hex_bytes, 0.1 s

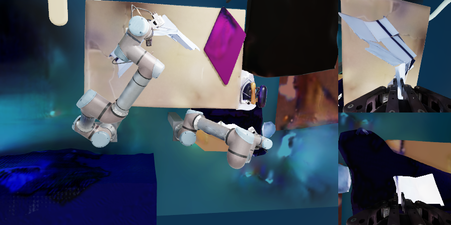R 876 1743 -472, 0 100 0, -100 0 1, 9. L 31 1219 236, 19 98 8, -8 -7 99, 9. Camera 1956, 11 98 -15, 99 -11 0

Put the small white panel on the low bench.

7DD7AF8A8800800800FF8800800800800800800FF9
